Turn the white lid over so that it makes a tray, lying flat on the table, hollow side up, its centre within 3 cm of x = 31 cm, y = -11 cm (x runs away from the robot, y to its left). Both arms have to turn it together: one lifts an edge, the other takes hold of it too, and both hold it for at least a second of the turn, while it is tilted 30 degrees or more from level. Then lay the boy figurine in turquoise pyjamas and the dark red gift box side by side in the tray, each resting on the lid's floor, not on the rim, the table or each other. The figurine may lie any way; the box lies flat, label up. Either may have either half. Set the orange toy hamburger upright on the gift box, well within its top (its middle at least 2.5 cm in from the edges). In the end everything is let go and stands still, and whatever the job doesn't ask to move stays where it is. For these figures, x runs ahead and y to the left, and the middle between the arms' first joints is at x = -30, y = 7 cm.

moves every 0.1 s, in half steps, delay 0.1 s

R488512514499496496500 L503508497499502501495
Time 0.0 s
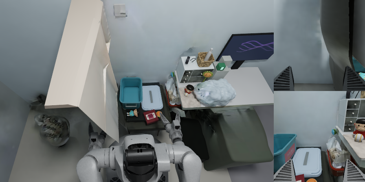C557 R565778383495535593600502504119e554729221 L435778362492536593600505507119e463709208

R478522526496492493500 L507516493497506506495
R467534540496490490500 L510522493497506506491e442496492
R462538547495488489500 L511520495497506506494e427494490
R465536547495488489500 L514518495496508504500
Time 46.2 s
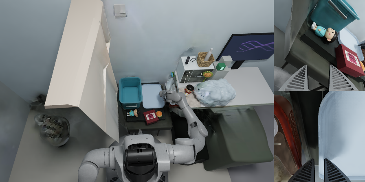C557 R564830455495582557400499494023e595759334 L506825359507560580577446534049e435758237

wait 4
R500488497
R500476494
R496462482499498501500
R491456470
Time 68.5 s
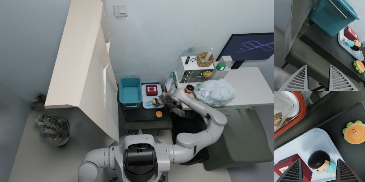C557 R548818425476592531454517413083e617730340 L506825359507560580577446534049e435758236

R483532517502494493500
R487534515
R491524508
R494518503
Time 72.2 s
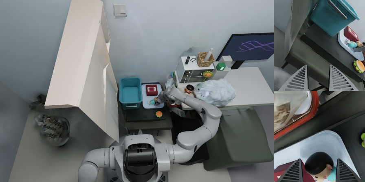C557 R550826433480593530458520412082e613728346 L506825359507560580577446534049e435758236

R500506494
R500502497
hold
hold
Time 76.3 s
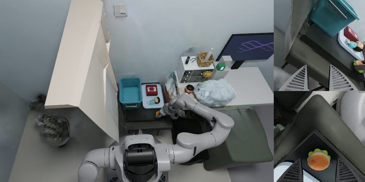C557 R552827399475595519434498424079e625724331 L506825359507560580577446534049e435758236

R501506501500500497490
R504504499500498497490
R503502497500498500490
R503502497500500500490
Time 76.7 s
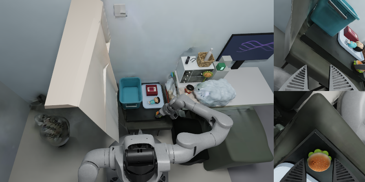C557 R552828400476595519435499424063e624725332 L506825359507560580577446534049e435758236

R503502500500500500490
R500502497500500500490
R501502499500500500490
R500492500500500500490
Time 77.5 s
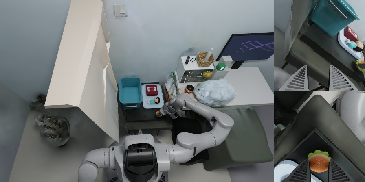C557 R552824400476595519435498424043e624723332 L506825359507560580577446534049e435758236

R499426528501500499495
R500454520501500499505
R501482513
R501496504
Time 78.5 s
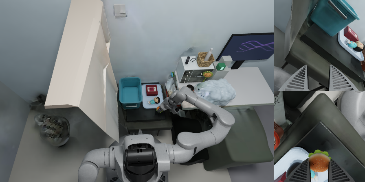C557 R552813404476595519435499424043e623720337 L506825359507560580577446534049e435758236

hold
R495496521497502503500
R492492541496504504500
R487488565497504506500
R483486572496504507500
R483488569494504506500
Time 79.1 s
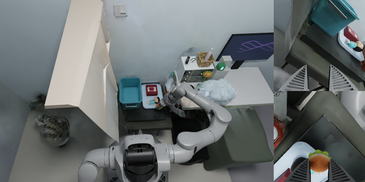C557 R550811413473595516433494426043e619720342 L506825359507560580577446534049e435758236

R484490568497506503500
R483492572499506501500e461480551
R483494566499504501500e462474550
R480480586504506502500
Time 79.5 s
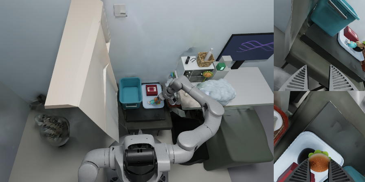C557 R548811424472595513430489429043e612720352 L506825359507560580577446534049e435758236

R478486584503506500500
R481498570501504499500
R479500570503504497500
R478504573504506496500e442484541
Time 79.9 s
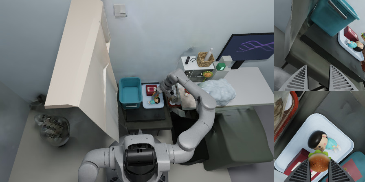C557 R545809439472595515427490433043e602717361 L506825359507560580577446534049e435758236

R477504569504506496500e444482537
R476498576509506495500
R477504569509504495500
R483512558507504493500
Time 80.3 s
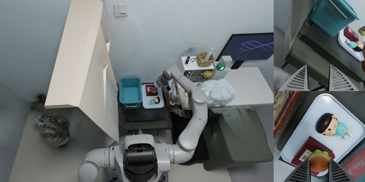C557 R541810453476595520423494436043e591715368 L506825359507560580577446534049e435758236

R488510539504502496500
R491518525504500496500
R495524518
R497528514502500496500
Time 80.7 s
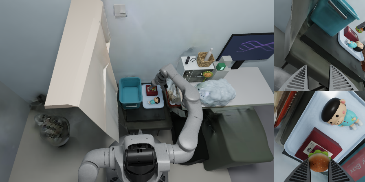C557 R539812460479595523422498437043e583716371 L506825359507560580577446534049e435758236

R498526510
R496520507e489500503
R498518504e499498501
R497506508
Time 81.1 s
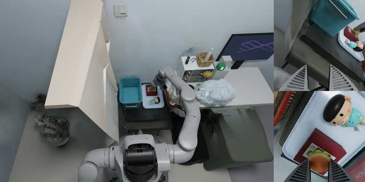C557 R539817461480595523422499438043e579717371 L506825359507560580577446534049e435758236

R498508504
R499512501
R500516500
R499512499
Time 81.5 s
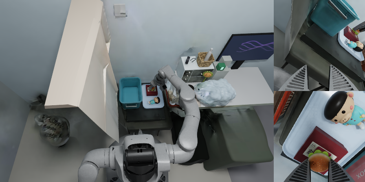C557 R539818462480595523422499438043e579717371 L506825359507560580577446534049e435758236

R501508499501500499522
R503506500501500499522
R500504497500500500515
R499504499
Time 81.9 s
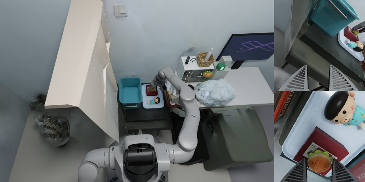C557 R539819462480595524422500438062e579718371 L506825359507560580577446534049e435758236

R499504499
hold
hold
hold
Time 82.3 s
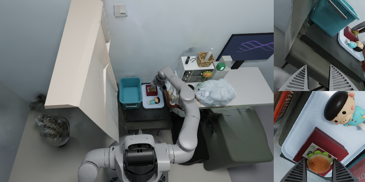C557 R539819462480595524422499438063e579718371 L506825359507560580577446534049e435758236

hold
R503488497
R506474494
R510448490500500500507
R514428486500500500507
R517408483500502500521
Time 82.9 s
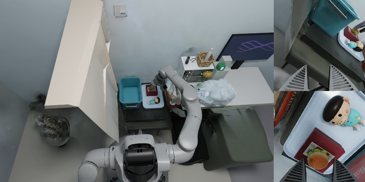C557 R539813460480595523422499437067e583715371 L506825359507560580577446534049e435758236

R520396484501502499518
R519402485501500499524
R517410486500500500516e531438495
R511446495500500500509e518454496
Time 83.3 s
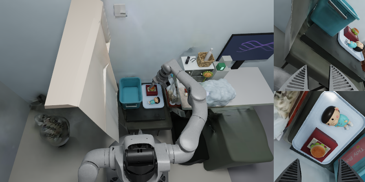C557 R542796456480595523422499438094e589707370 L506825359507560580577446534049e435758236

R508468509
R500492503
hold
hold
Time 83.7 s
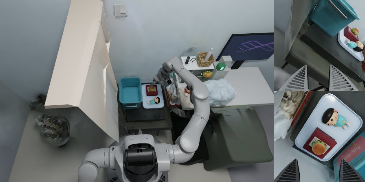C557 R543790456481595524422499438098e591702370 L506825359507560580577446534049e435758236

hold
hold
hold
hold
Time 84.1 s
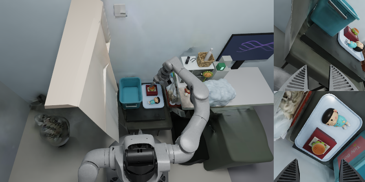C557 R543790456480595524422499438098e591702370 L506825359507560580577446534049e435758236

hold
hold
hold
hold
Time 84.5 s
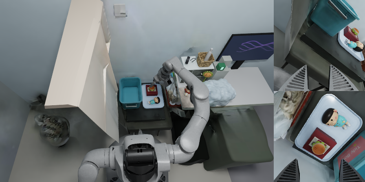C557 R543790456481595524422499438098e591702370 L506825359507560580577446534049e435758236

hold
hold
hold
hold
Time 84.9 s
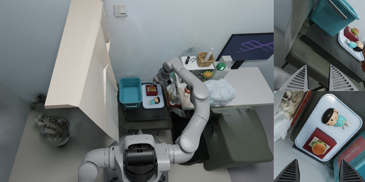C557 R543790456481595524422499438098e591702370 L506825359507560580577446534049e435758236

done
